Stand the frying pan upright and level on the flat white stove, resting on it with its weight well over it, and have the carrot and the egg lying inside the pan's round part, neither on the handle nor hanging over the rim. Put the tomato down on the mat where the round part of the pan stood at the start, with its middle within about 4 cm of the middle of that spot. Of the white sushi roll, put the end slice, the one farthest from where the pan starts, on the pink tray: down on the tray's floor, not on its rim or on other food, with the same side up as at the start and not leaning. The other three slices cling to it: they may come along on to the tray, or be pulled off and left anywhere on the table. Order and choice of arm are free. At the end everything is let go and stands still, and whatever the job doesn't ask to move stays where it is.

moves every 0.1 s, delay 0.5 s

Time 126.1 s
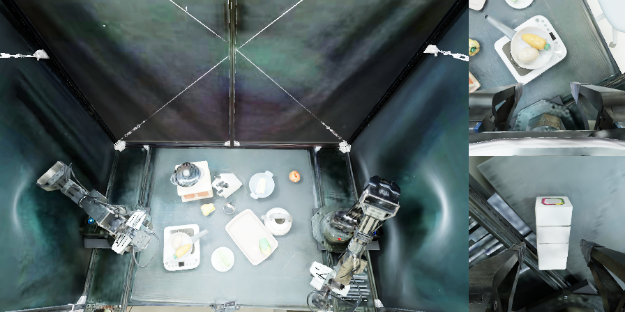C564 R590805258500600501419499559062 L417760289533593483547500588063

R500508500
R500505501
R500502501
hold
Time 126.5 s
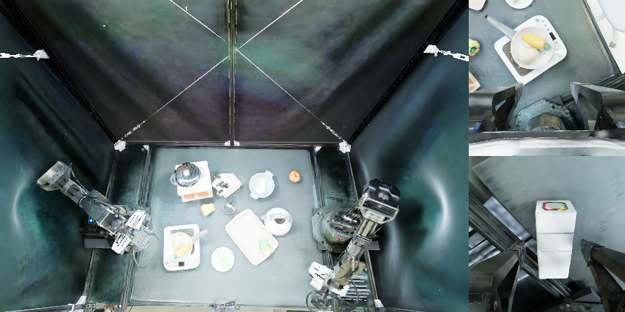C564 R590808258500600501419499559062 L417760289533593483547500588063

hold
hold
R500500500500501500495
R500500500499501500495
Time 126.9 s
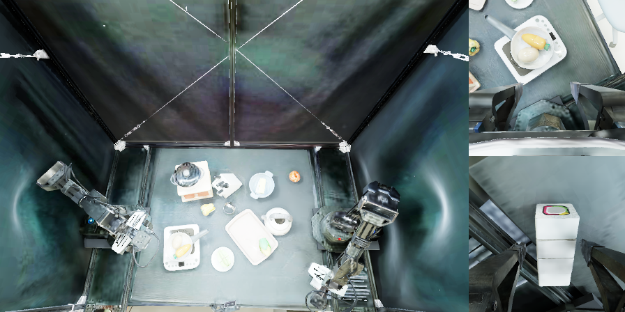C564 R590810258500600501419499559062 L417760289533593483547500588063

R500500500500501500490
R499500500500501500490
R499499500500500500490
R500499500500500499490
R500499500500501499490
R499500500500501500490
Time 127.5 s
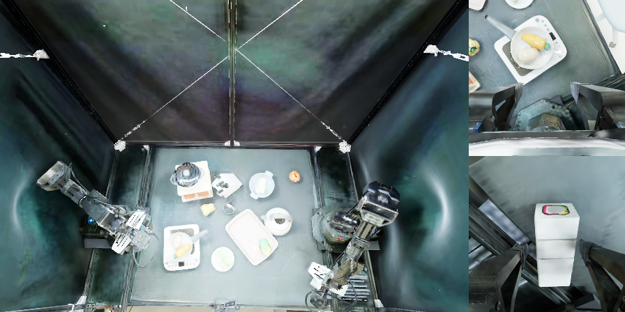C564 R590810258500600501419499559055 L417760289533593483547500588063

R499500499499501500490
R499500500500500500490
R498499499499501500495
R499499499499500500495
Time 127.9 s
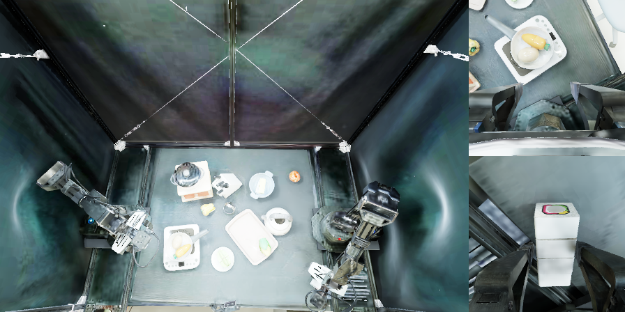C564 R590811258500600501419499559040 L417760289533593483547500588063

R496487501500501500495
R494475502499500500505
R482471507499498500500
R472471510498495501500
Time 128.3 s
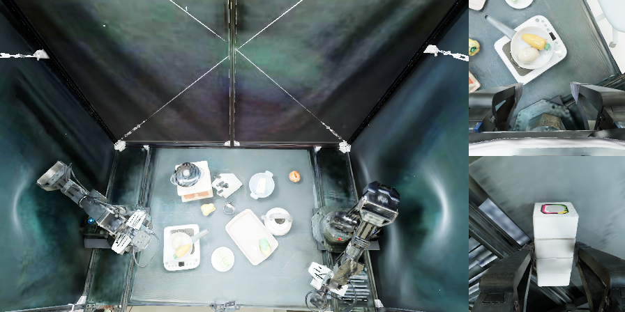C564 R590811258500600501419499559038 L417760289533593483547500588063

R466474513498495501500
R464477515497494501500
R462480515497493501500
R461481516497492501500
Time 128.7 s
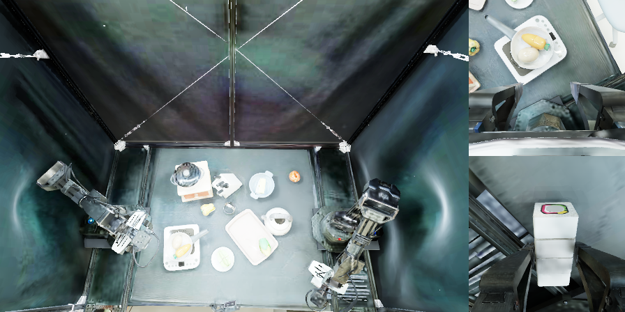C564 R589806261501600503418499557038 L417760289533593483547500588063

R473485509498495502500
R472487510498496502500
R468486511498493502500
R461485517498493501500
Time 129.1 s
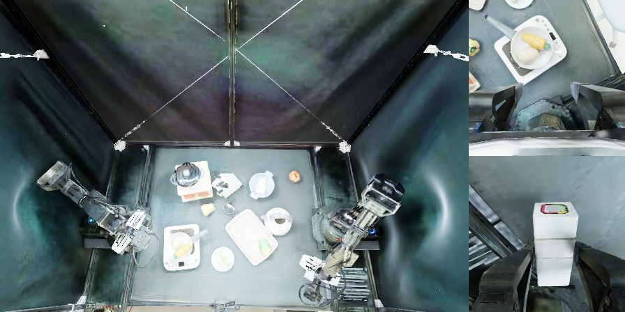C564 R578800268502600503413500549038 L417760289533593483547500588063

R471489512498496501500
R471489512498495501500
R468488513499492501500
R461487518499493501500
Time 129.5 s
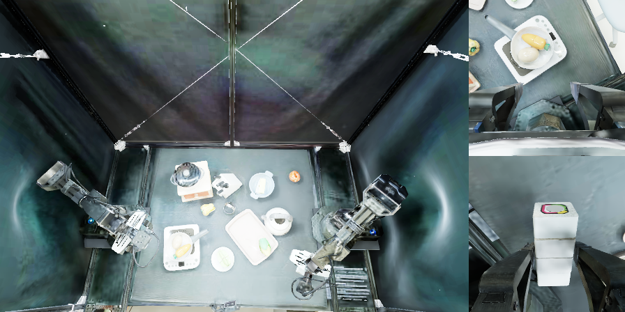C564 R569796273501600502408500540038 L417760289533593483547500588063

R471489513499496502500
R471489513499495502500
R467488515499492501500
R460487520498492501500
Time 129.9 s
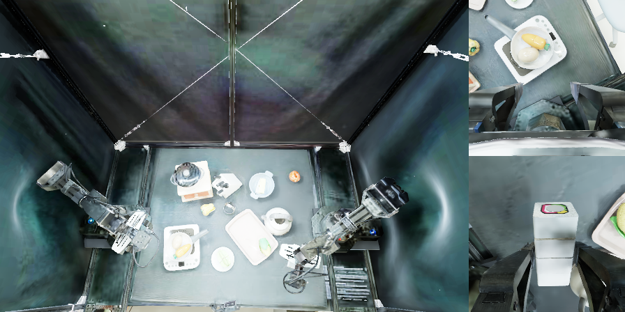C564 R560794279502600501405501530038 L417760289533593483547500588063

R471489515499496501500
R471489514499496502500
R467488515499493502500
R461488521499492502500
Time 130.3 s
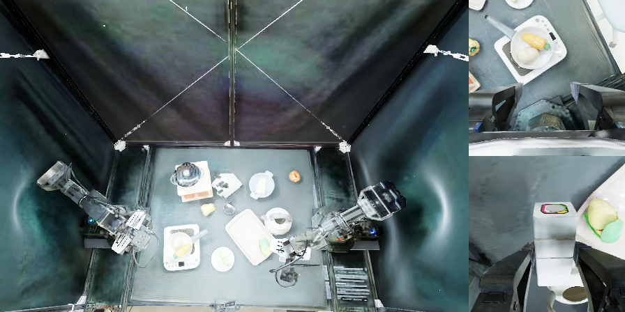C564 R550792285502600501402501521038 L417760289533593483547500588063

R471489516499495502500
R470491515499495502500
R466494516499493501500
R461494522499492502500
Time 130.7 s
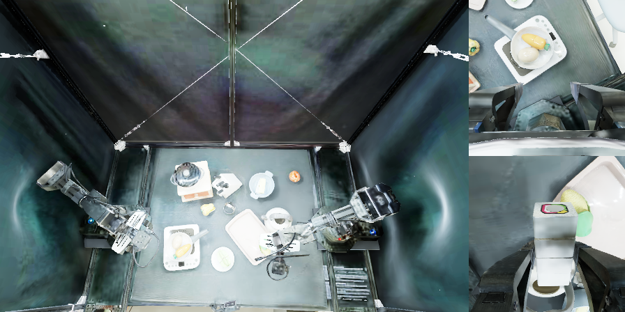C564 R540790291502600501401502512038 L417760289533593483547500588063

R471494516499495502500
R473501514499495502500
R470508514499492502500
R466513518499491502500
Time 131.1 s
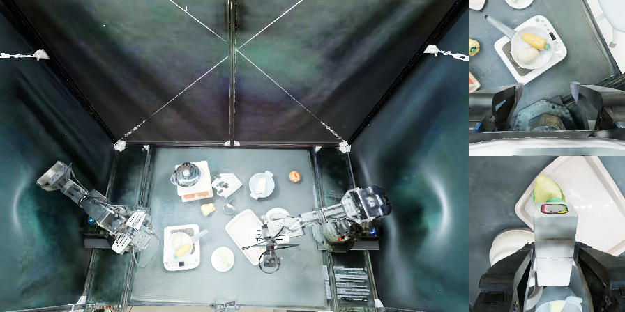C564 R531789297502600501400502503038 L417760289533593483547500588063

R473518515499494503500
R482520509499496503500
R488517504499496503500
R492515502499497502500
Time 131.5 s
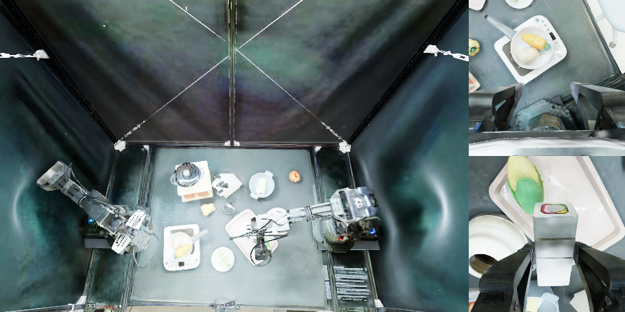C564 R522792302503600501400503493038 L417760289533593483547500588063

R495513502
R498510503
R499507503
R500506502
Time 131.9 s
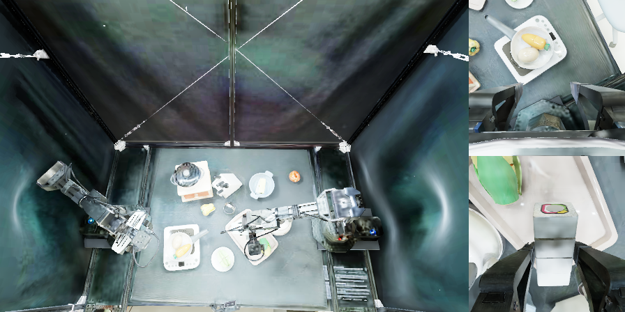C564 R515801306501600500401501485038 L417760289533593483547500588063

R499505502
R499504502
R499504502
R499503502
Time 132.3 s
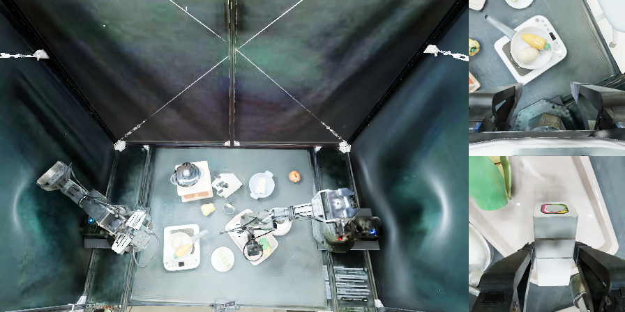C564 R514806306501600500401501484038 L417760289533593483547500588063

R499499502
R500497502
R500496502
R500496502
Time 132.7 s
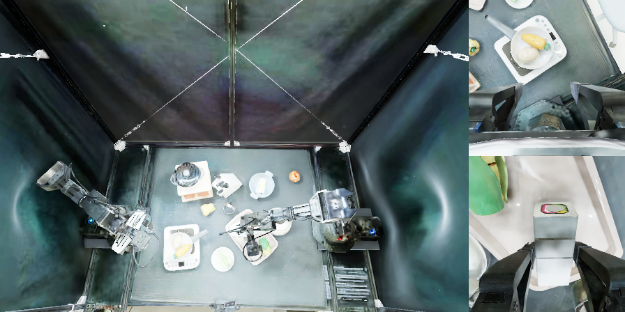C564 R514809306501600500401501484038 L417760289533593483547500588063

R499495502
R499496502
R499496502
R499496502
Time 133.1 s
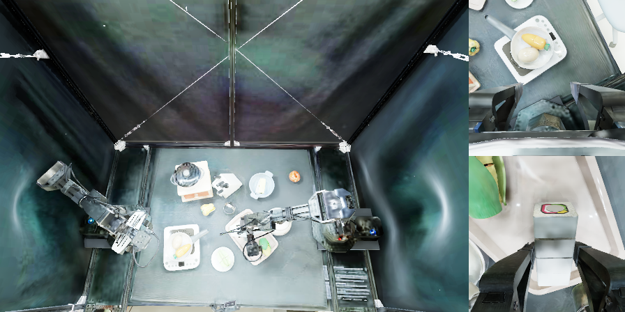C564 R514810306501600500401501484038 L417760289533593483547500588063

R499496502
R499496502
R499496502
R499496502
R499496502
R499496502
R499496501
R499496502
R499496502
R499496502
R499496502
R499496501
R499496501
R499496500
R499496500
R499496499
R499497500
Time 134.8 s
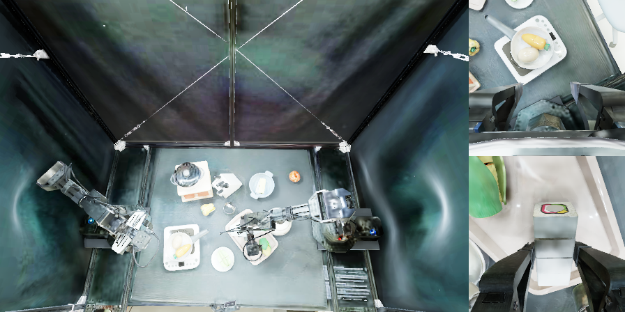C564 R514810307501600500401501484038 L417760289533593483547500588063

R499496499500499501518
R499497500500499501518
R499498499500499501512
R500498499
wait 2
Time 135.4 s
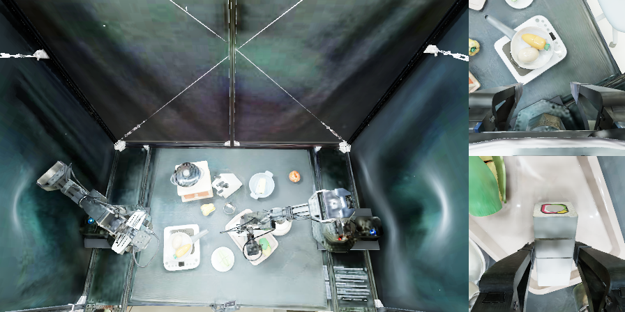C564 R514810307501600500401501484043 L417760289533593483547500588063

hold
R500486500
R500474500
R499458500
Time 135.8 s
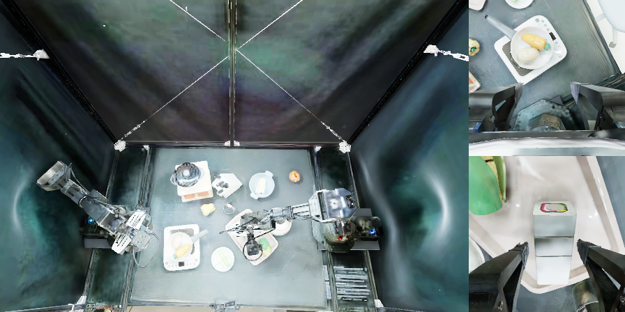C564 R514809307501600500401500484055 L417760289533593483547500588063

R496446500
R495443500
R495445500
R495464499
R495481499
R495492499
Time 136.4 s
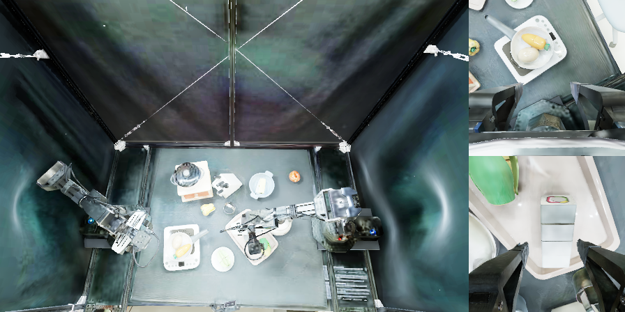C564 R515798307502600500401501483055 L417760289533593483547500588063

R495495499
R495496499
R495496499
R495495499
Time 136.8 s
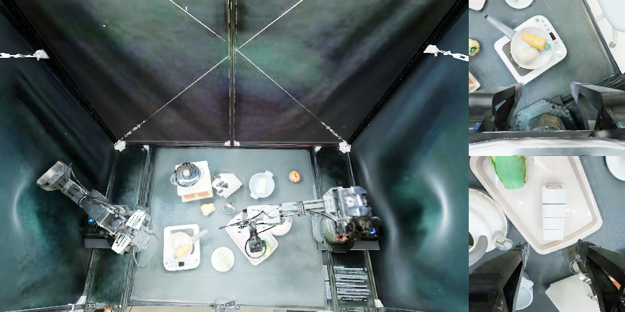C564 R515785307501600500401501483055 L417760289533593483547500588063

R495495499
R495496499
R496497499
R496496499
R497496499
R497497499
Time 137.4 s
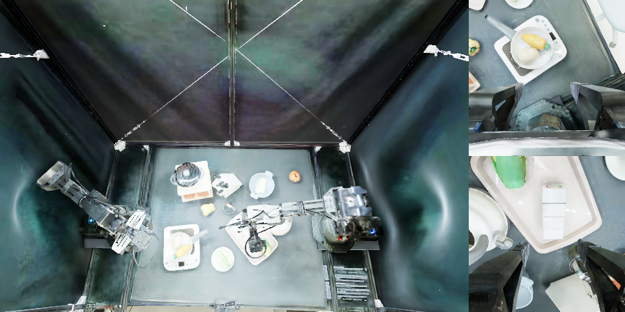C564 R515785307501600500401501483055 L417760289533593483547500588063

R497497499
R497497499
R497497499
R497497499
R497497499
R497497499
R497497499
R497497499
R497497499
R497497499
R497497499
R497497499
R497497499
R497497499
R497497499
R497498499
R497498499
R497498499
R498498500
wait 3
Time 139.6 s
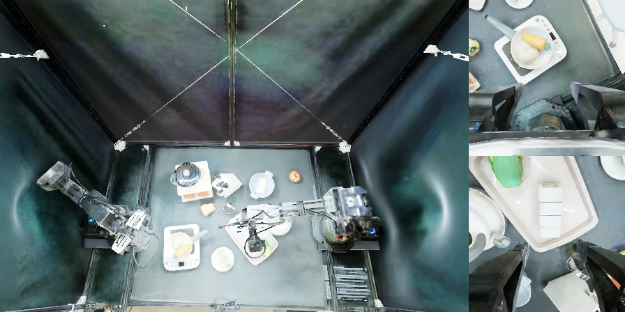C564 R514784307500600500401500483055 L417760289533593483547500588063

done
